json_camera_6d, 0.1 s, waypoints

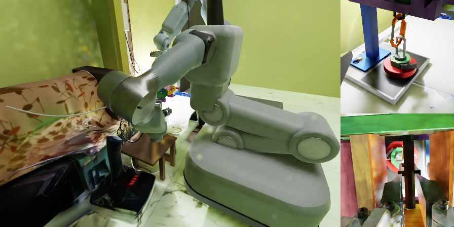R -74 -156 1083, -8 93 36, -85 -25 47, 14. L -67 -34 985, -2 -33 94, 100 -4 0, 101. Camera 567, -1 -89 -46
{"right": {"position": [-0.074, -0.156, 1.083], "rotation": [-0.523, 0.265, -0.810, -0.849, -0.252, 0.465], "gripper": 0.014}, "left": {"position": [-0.067, -0.034, 0.985], "rotation": [-0.035, -0.943, -0.331, 0.999, -0.039, 0.004], "gripper": 0.101}}

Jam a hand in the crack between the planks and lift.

{"right": {"position": [-0.076, -0.153, 1.084], "rotation": [-0.518, 0.262, -0.814, -0.851, -0.252, 0.461], "gripper": 0.000}, "left": {"position": [-0.067, -0.034, 0.986], "rotation": [-0.034, -0.943, -0.331, 0.999, -0.037, 0.003], "gripper": 0.101}}
